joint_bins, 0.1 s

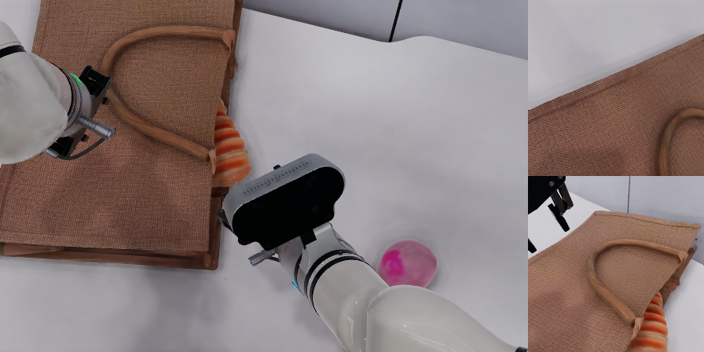R joints 57 93 22 96 -168 43 71, 402 31 141, 54 49 -69, 69 -72 3, 53. L joints -118 -80 51 -91 -149 7 64, 424 216 175, 34 11 -94, 92 -26 30, 36. Camera 110 -53 989, 34 9 -94, 26 -97 0

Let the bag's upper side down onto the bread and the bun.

128 128 128 128 128 128 128 255 128 128 128 128 128 127 128 176
